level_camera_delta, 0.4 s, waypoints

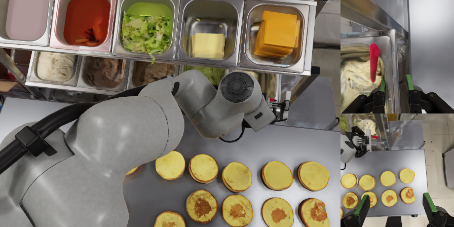R 382 532 130, 8 87 49, 99 -2 -12, 91. L 259 834 385, 35 90 27, -13 33 -93, 36. Camera 926, 0 92 40, 100 0 0

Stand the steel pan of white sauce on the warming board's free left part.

L500496492500500501500
